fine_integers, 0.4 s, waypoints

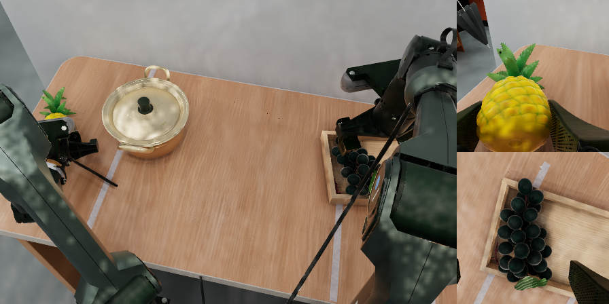R 347 -171 123, 12 9 -99, 46 -89 -2, 99. L 301 422 36, 87 37 -34, 39 -92 0, 56. Camera -130 -28 736, 54 13 -83, 22 -97 0
34729,-17149,12305,-29912,-7213,-2171,9917,30062,42206,3594,-23457,-4816,-16516,5566

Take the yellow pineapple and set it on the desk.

34717,-17147,12303,-29912,-7213,-2170,9920,30077,42228,3580,-23436,-4837,-16545,3507
